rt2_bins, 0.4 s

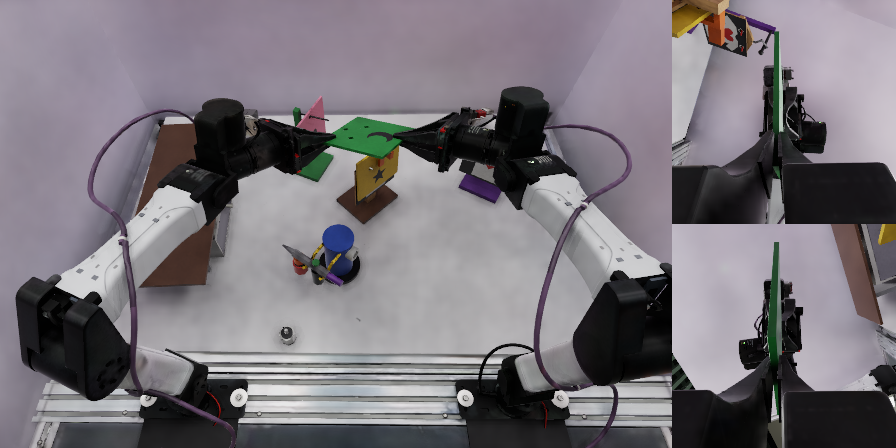R 367 -91 330, 50 85 -19, -36 0 -93, 5. L 367 40 330, 64 -73 -25, 36 0 93, 5. Camera -133 7 827, 54 2 -84, 1 -100 -3

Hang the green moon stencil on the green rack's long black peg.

0 127 128 128 128 129 127 145 128 128 128 128 128 128 255
